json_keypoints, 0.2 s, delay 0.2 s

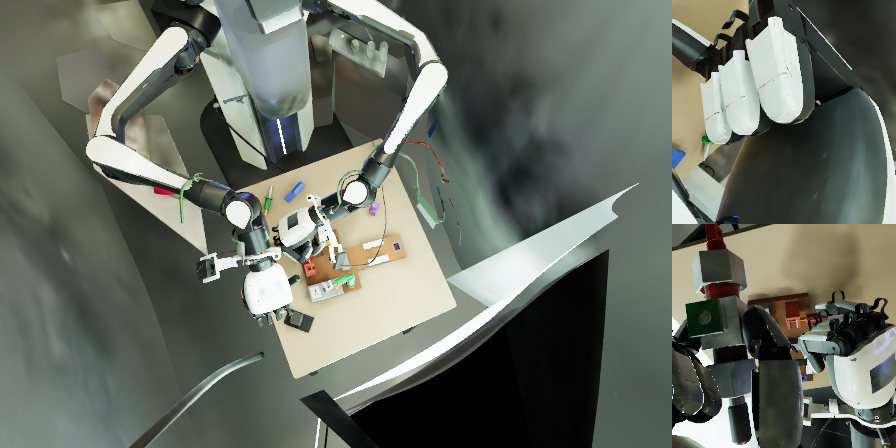R 513 -188 161, 5 42 -91, -99 12 0, 31, tips 43 101 66, 46 45 72, 22 75 5, 35 74 -9, 46 75 -28. L 423 -75 38, -13 2 -99, -16 -99 0, 13, tips 39 -93 70, 39 -52 72, 22 -73 14, 36 -74 -2, 51 -73 -16. Camera 766 -135 1452, -26 10 -96, 37 93 0
{"right": {"points": [507.2, -238.1, 270.2, 538.1, -190.8, 161.4, 487.7, -184.7, 161.5], "thumb": [43.3, 101.3, 65.9], "index": [45.8, 44.7, 72.2], "middle": [21.8, 74.6, 5.2], "ring": [35.1, 74.4, -8.8], "little": [46.2, 74.6, -28.1]}, "left": {"points": [439.3, -76.9, 156.6, 420.7, -91.4, 37.7, 426.0, -58.5, 37.6], "thumb": [39.5, -93.0, 70.1], "index": [38.8, -52.5, 71.8], "middle": [22.0, -73.2, 13.8], "ring": [35.5, -74.0, -1.8], "little": [50.5, -73.1, -16.0]}}

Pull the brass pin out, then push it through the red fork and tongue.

{"right": {"points": [507.3, -238.1, 270.3, 530.5, -189.9, 161.4, 495.3, -185.6, 161.6], "thumb": [43.3, 101.4, 65.9]}, "left": {"points": [428.4, -75.2, 157.1, 409.3, -84.3, 38.5, 412.8, -62.7, 38.3], "thumb": [39.4, -93.3, 70.2], "index": [38.8, -52.4, 71.9]}}
